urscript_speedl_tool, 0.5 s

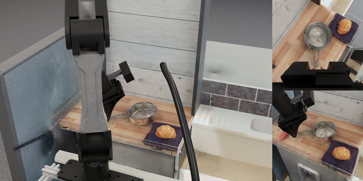R -98 623 944, 42 91 6, 19 -3 -98, 18. Camera 647, 0 49 87, 100 0 0

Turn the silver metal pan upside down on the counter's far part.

speedl(in_tool([0.000, 0.001, -0.001, 0.00, 0.00, 0.00]), a=5)
rq_move(255)
